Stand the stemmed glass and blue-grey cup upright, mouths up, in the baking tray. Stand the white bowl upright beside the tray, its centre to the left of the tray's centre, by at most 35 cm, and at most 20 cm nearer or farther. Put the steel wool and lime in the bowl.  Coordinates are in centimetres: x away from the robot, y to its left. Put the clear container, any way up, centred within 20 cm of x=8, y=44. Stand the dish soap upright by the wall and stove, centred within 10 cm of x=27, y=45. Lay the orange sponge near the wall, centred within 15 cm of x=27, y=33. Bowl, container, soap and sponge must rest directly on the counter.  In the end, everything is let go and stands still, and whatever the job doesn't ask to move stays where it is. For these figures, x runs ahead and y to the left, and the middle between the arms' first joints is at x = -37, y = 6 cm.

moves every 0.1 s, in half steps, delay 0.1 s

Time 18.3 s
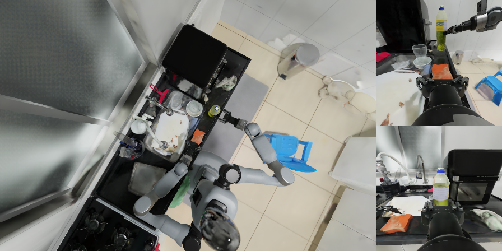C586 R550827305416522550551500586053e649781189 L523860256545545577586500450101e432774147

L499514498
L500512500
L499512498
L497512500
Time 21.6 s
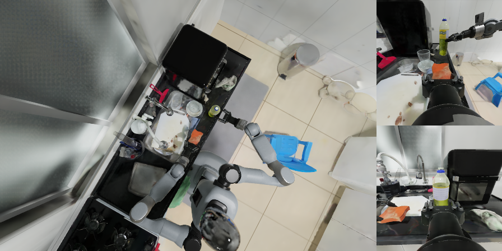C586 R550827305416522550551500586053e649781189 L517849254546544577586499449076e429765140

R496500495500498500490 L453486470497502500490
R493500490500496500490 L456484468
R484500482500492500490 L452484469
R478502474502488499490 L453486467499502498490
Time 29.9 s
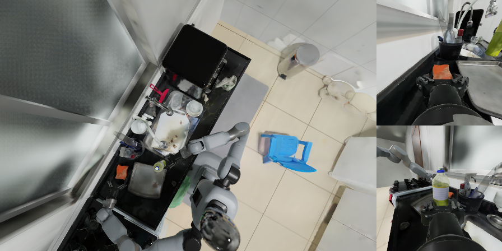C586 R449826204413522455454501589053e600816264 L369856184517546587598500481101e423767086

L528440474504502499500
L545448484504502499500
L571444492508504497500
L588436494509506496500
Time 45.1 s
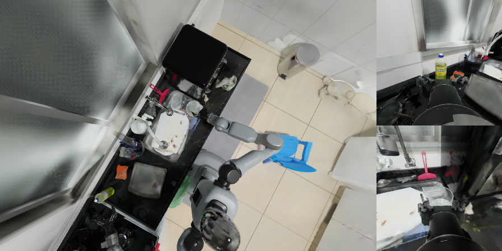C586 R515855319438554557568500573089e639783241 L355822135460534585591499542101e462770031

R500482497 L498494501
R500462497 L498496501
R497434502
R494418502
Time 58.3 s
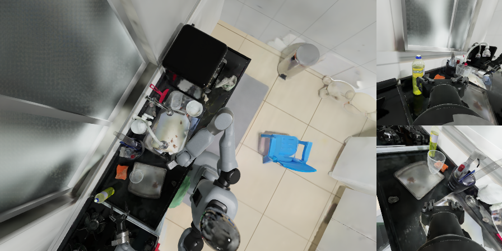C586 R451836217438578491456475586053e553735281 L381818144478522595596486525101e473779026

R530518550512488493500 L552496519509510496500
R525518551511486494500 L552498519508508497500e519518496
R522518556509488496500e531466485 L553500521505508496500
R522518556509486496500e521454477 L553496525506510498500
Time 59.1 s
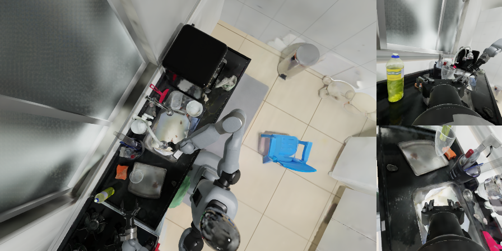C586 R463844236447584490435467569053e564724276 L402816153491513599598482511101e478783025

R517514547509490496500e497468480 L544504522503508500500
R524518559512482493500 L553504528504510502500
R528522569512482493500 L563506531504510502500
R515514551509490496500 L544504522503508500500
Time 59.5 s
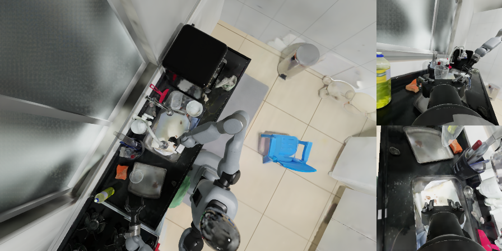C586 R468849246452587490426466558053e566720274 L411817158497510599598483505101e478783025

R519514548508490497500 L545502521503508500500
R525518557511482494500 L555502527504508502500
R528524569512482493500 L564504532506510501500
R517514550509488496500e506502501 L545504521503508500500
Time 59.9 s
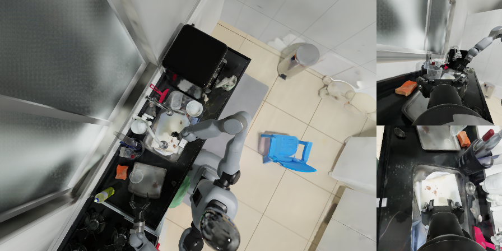C586 R473853256456589491419465547053e567719273 L421817163502508600599484499101e478783025

R513510545506492495500e507504502 L539502519501508502500
R511510549506490495500 L544502522504508502500
R513510568506492495492 L556504528504510502500
R513510575505494494492 L560502530504510502500e486498505
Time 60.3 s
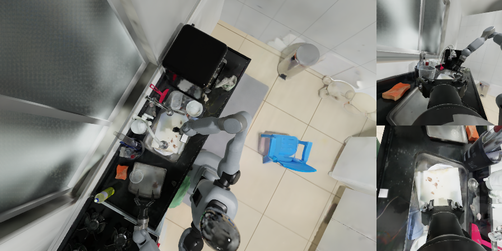C586 R477856266460591492414466539052e567719273 L429818167508505600599486493101e476782025

R511508579506494491494 L561500532506510501500e482494506
R505504556505496494500 L544500522503508500500
R504502552504496495500 L539500519501508502500
R508506554502494493500 L541500525504508505500
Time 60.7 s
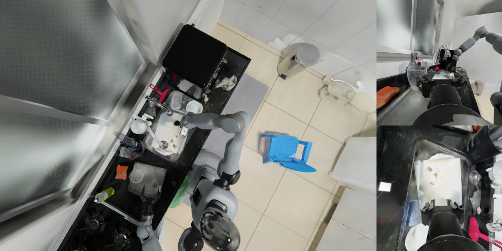C586 R479857278465594493411470534046e565719273 L439819172514503599598487487101e472778027

R506506572505494494493e493514510 L552502533504512505500
R509506576505494494493e493516510 L556502535504512505500
R506506578504494492495 L558502534502512506500e399396572
R505502556504496495500 L548510521500510503500e454466539
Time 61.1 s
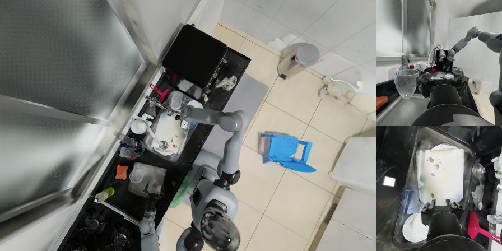C586 R481859291471596493408474529040e563721274 L448818179520501598598493480101e457763035

R503502558506496495495 L543502525502510503500
R506504565504492492495 L548500534504512505500
R507506577504492492500 L559500539505514506500e460500540
R501502559505496496500e490518510 L542502523502508503500e486522511
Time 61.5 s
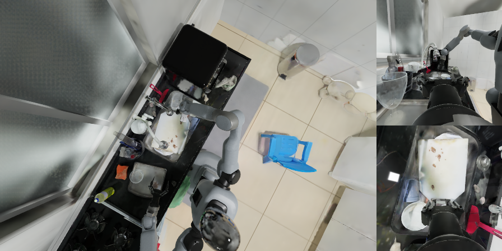C586 R483861302476597494405479524035e559724276 L458819185528500596596497472101e446757045

R505502556505496494500 L538498524502508503500
R504504559502494493500 L544498529502510506500
R503504565505494494500 L547498530504510505500e476516525
R503502555504496495500 L539498523502508503500e487526512
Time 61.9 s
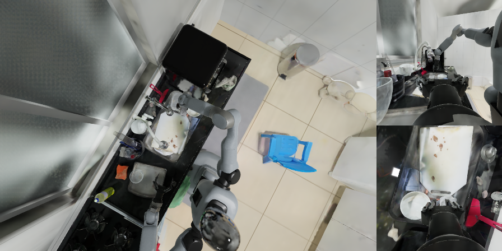C586 R485862314481598495404483521035e555727277 L466819191534500594594501466101e441758051

R499498533 L524498515
R499498528503498498494 L520498513501504502500
R499500526503496498494 L518500511501506502500
R499500526503496498495 L517498510e499524498
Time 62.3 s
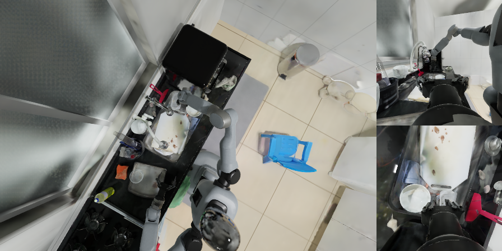C586 R486863321484599497403485519032e552729278 L471819194538499593592503462101e439761053

R500498520 L512500509501502502500e504528489
R498498517 L510500507
R497498512502498499500 L508498504
R500498513 L510500503501502502500
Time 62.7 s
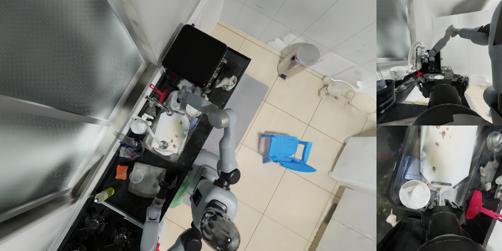C586 R487863324485599497403486517029e551731279 L473819196539499592592504461101e438764053

R498498514500496497500 L512500506
R499500516 L510500507501504502500
R496498511e504508505 L508498504e502512499
R496496505e508506504 Le504512492
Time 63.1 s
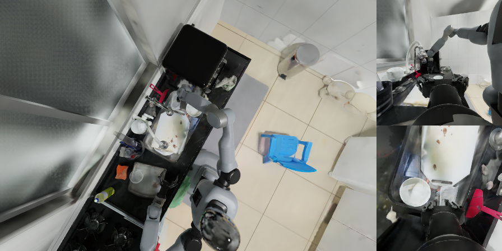C586 R487864326487599497402488516029e549732279 L475819197541499591591506459101e437764055

R496496501
R497498502
hold
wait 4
R499506496
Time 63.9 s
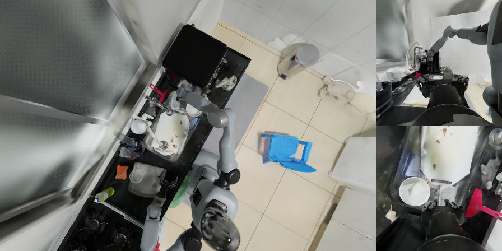C586 R487863327487599498402487516029e550733279 L475819197541499591591506459101e437766054

R500514490
R499530486500502500500
R498542484
R498552487
R495554494
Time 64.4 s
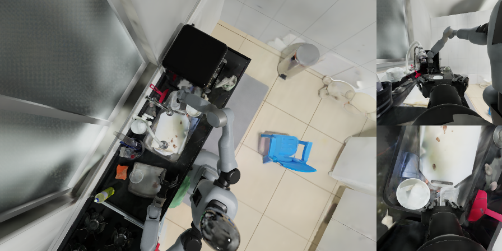C586 R486870325486599498402487517029e548735280 L475819197541499591591506459101e437766054

R496546501
R494540502
R494526502
R497518500
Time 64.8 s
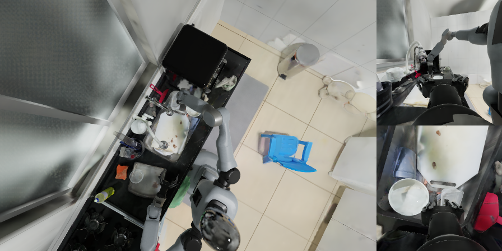C586 R486879324487599498402487517029e545740281 L475819197541499591591506459101e437766054

R497506502501502502471
R498502501500502500471
R497500500500500500481
hold
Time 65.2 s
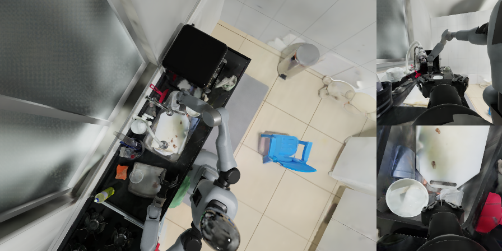C586 R485880325487599498402487517003e544741282 L475819197541499591591506459101e437766054

hold
hold
R499486498
R499472498
R498444497
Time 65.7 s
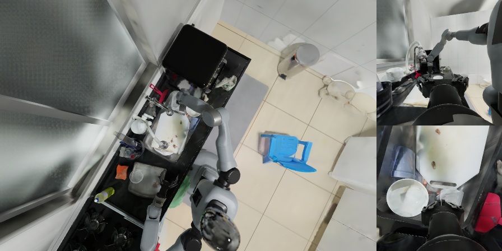C586 R485878325487599498402487517003e545740281 L475819197541499591591506459101e437766054

R500424493
R504412485e554452489
R512410476e565452487
R514412472
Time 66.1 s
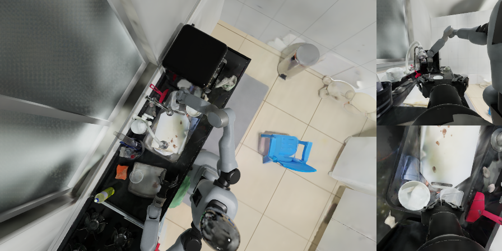C586 R486864322487599498402488517003e552732279 L475819197541499591591506459101e437766054

R514416472
R515442476
R510460483
R507482490
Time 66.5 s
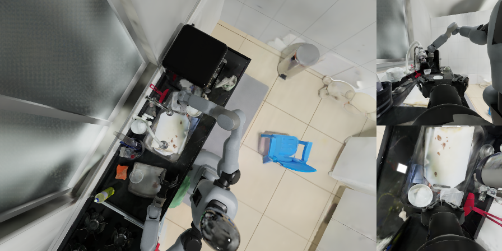C586 R489849318487599498402487517003e561724276 L475819197541499591591506459101e437766054

R502494496
R503502498
hold
hold
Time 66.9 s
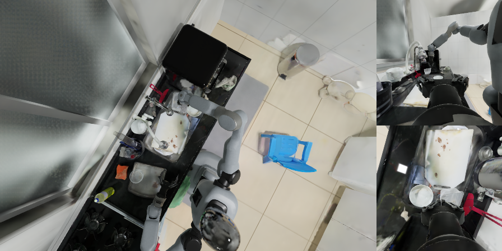C586 R489848317487599498402487517003e563723275 L475819197541499591591506459101e437766054

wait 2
R501496492496500501504
R502494483492500503500
R501488467486502505500
R501484452481502504500
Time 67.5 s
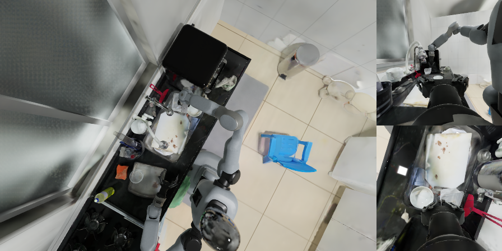C586 R490847314485599494403487518003e565723275 L475819197541499591591506459101e437766054

R500478443478500507500
R500474436474502509500
R499478446477502509500
R501478444478500507500
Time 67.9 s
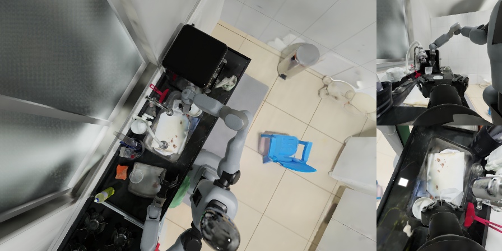C586 R490842302480595478404485522003e571724275 L475819197541499591591506459101e437766054

R502476436473502507500
R499480446479502508500e542526506
R502480446479502508500e544532509
R498474434474500509500
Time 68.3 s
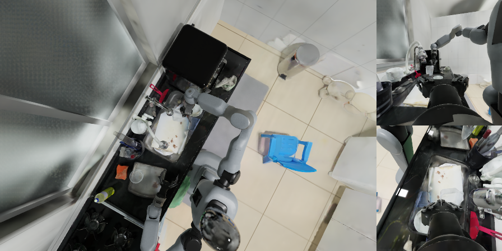C586 R491838290475589462405485527003e578727276 L475819197541499591591506459101e437766054

R497476445479500508500
R498478444479500508500
R500474436474502509500e539534506
R503480443478502507500e536534505
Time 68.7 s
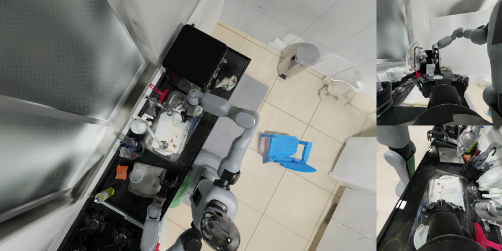C586 R491833278470580448406485530003e585732277 L475819197541499591591506459101e437766054

R498480447482502506500
R497478445482502506500
R498478437479504505500
R499478431478504504500
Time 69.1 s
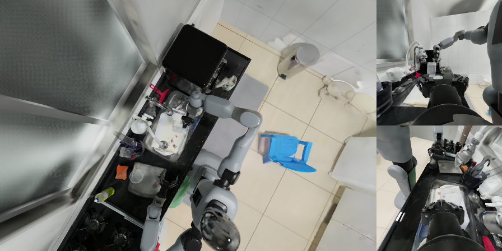C586 R491828266466570437407486535003e591737277 L475819197541499591591506459101e437766054

R500480443484502505500
R500480443484504505500
R498478434479504505500
R499482441482502503500
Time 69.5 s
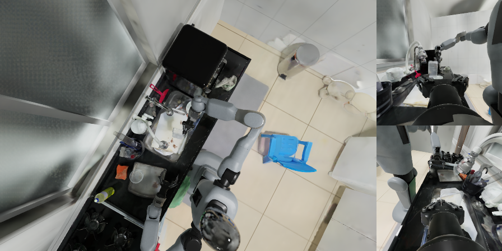C586 R491824254462559429409488540003e597742276 L475819197541499591591506459101e437766054

R498482444482504503500
R498476437479506505500
R500480443484504505500
R499480441484502505500
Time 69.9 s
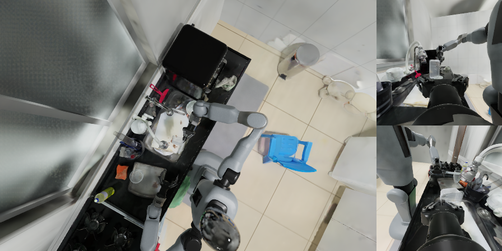C586 R490820242458548423411492544003e602746276 L475819197541499591591506459101e437766054

R498476434479504505500
R501482442482504503500
R501484447485502504500 L504502505
R498480444484502505500 L506502511
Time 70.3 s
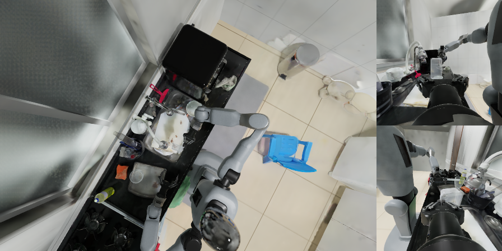C586 R490816230454537419412495548003e605748274 L475819197541499591591506459101e437766055

R500480440481504504500 L510502520
R502480439481504504500 L514502529
R501482442484502505500 L517502537
R501482444485502504500 L520502540
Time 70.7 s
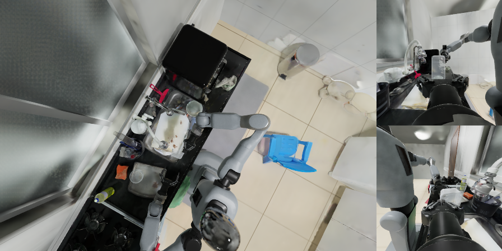C586 R490812219451525417414499551003e606748274 L477819202541499591591506459101e434766060

R502486459487502502500 L521502542
R503492473491502502500 L519500538
R500496487 L512500523
R501498494 L508500521
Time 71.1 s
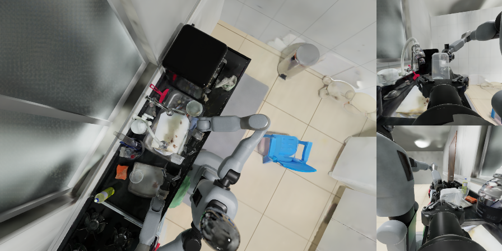C586 R490809212449517416415501552003e606748274 L481820210541499591591506459101e429767069

L509500523
L511498522
L506500515
L505500514
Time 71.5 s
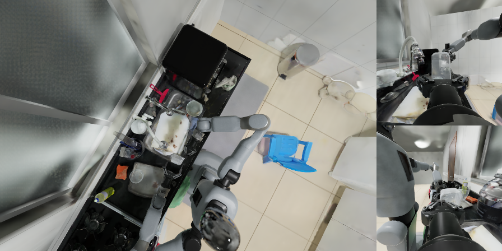C586 R490809211449517416415502552003e606747274 L483820214541499591591506459101e427768073

L505500514
L505500514
L504500512e493494520
L503500510e494492519
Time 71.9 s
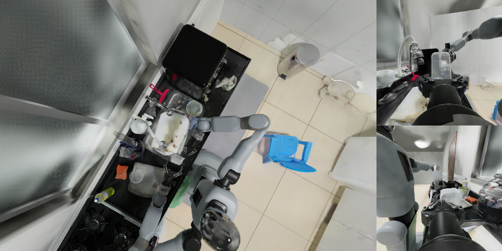C586 R490809211449517416415501552003e606747274 L484820216541499591591506459101e426768076

L503500508
L501500504500498500494
L501500502500498500494
L504500499499500498488
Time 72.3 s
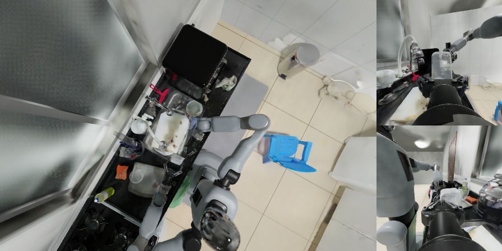C586 R490809211449517416415501552003e606747274 L483820218541499591591506460098e425768078

L503500498499502498488
L503500498500502500488
L500500500500500500488
L500500500500500500488
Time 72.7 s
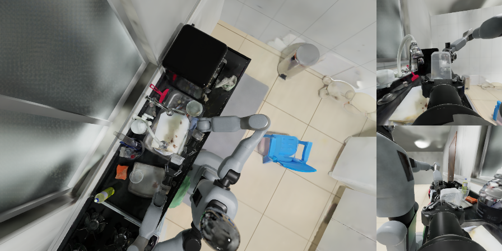C586 R490809211449517416415501552003e606747274 L484820218541499591591506459084e425768078

L500500500500500500488
L500500500500500500494
L500500500500500500494
L500500500500500500494
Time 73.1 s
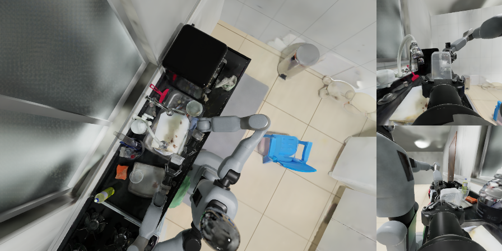C586 R490809211449517416415501552003e606747274 L484820218541499591591506459083e425768078

L500500500500500500504
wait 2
R500500500500500500533
R500500500500500500533
R500500500500500500525
R500500500500500500507
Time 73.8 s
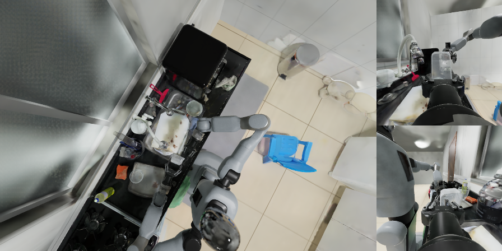C586 R490809211449517416415501552031e606747274 L484820218541499591591506459083e425767078

hold
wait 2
R514494522 L498506491488504501500
R526488545 L498514481476508501500
R525498554506500498500 L497512475470510503500
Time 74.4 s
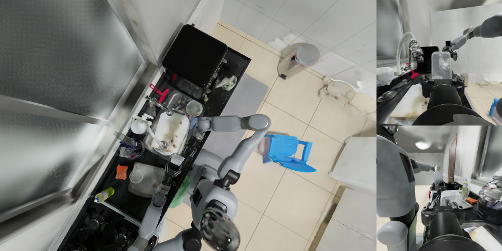C586 R492807213449516415414501552034e606745273 L484821216543505590590503457083e426765077

R519502548507500500500 L498516474468512504500
R512506543510498500500e512502493 L497516472468512504500
R508512544513498498500e515514496 L496518471465512503500
R501514544517496500500 L494516472465512503500
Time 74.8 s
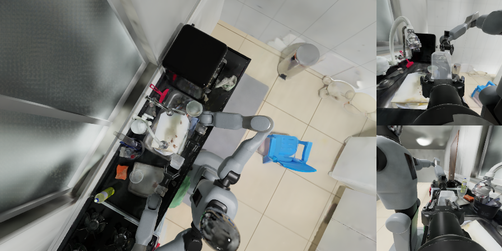C586 R495808222451521416414499550034e607740271 L483825211550528582586493450083e428755074

R499518543520496500500 L493518473466512505500
R497518542523494501500 L490520473465510506500
R497520542524494499500 L490520473464510505500
R495518544524494502500 L491518474465512503500
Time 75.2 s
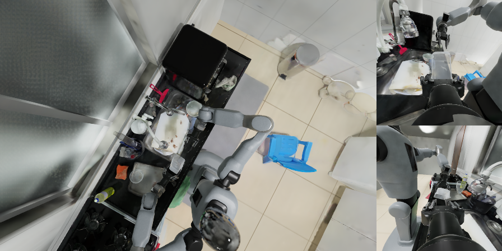C586 R496811230454534418411491546034e607742271 L483830205555549567582481446083e429745077

R497520542523494501500e500518507 L487520475465512503500
R497522542523494501500e499518508 L487518475466510505500
R494520542523494501500 L487518475466510505500
R495524551527492500500 L481518467464508505500
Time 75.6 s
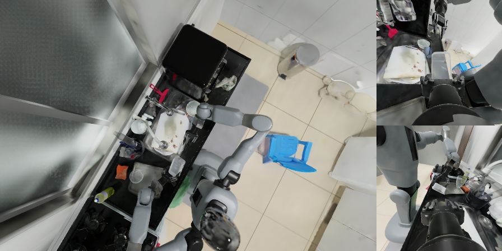C586 R495816238458547423409483539034e607744272 L482834199559566546578468446083e429737086

R494528559533490501500 L470520460465502506500
R493526558531492502500 L455512456483486508500
R494524552528492501500e482478503 L448506454498474507500
R496518538520494500500e484474502 L467504459501480504500e525482439
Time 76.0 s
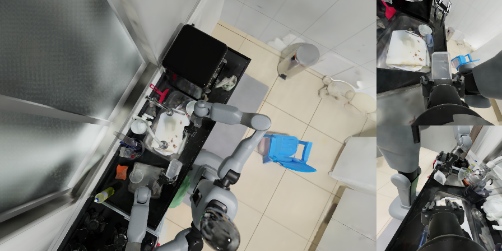C586 R494822249463563432407475528034e605745273 L474837191554576536582463456083e431731088

R499518538522494499500 L473502460501482504500e529480441
R499524548527492500500 L457500452503474508500
R497518540523494501500 L466502458504478505500
R497518537522496499500 L473502460505480504500e534502432
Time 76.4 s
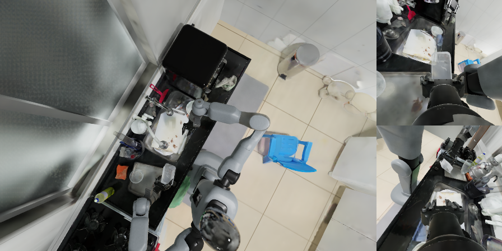C586 R494826257466574442406471518034e602741274 L465837182544577546589467469083e437730071

R497520540523494501500 L465502459504478505500e540500430
R496518535520494500500e495502504 L469502461502478503500
R499510518512496499500e500508503 L485500479502488503500
R499508516510498500500 L490500483501492502500e522492479
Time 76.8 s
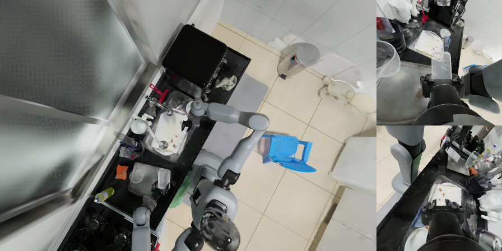C586 R493829264468582452405469510034e601739274 L458837175534577554594471482083e444732058

R500510520510498500500 L485502479502490503500e525486479
R499510518510498500500 L483502480502488503500
R499508516510496500500 L490502483501492502500
R500506513507498500500 L490500487501494502500
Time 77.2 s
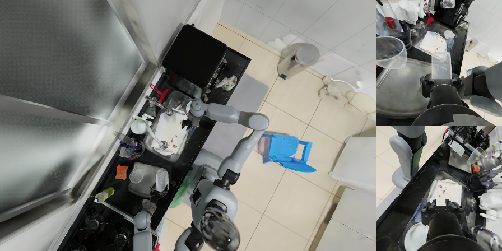C586 R493831268469585458405468506034e600740274 L455838171528577557596473488083e449731053

R500506510506498501500 L492500489501494502500e513484498
R500506510506498501500 L492502489500494500500e514476502
R500506510506498498500 L492502489498494501500
R500506510506498498500 L490502490501494502500
